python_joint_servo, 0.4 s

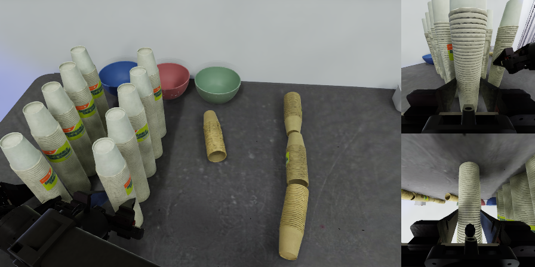R joints 68 147 131 -57 61 -108, 344 138 112, 85 -20 -49, 24 97 2, 46. L joints 25 102 19 74 64 11, 345 290 104, 77 -63 -10, -64 -77 -2, 46. Camera 72 -47 607, 68 7 -73, 10 -100 0
right.servo_j([1.186, 2.572, 2.286, -0.995, 1.065, -1.883])
right.gripper.move(0.046)
left.servo_j([0.443, 1.787, 0.336, 1.287, 1.112, 0.190])
left.gripper.move(0.046)

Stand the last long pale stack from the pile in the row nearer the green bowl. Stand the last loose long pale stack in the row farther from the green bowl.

right.servo_j([1.184, 2.577, 2.292, -1.008, 1.056, -1.882])
right.gripper.move(0.076)
left.servo_j([0.444, 1.791, 0.333, 1.271, 1.101, 0.186])
left.gripper.move(0.076)
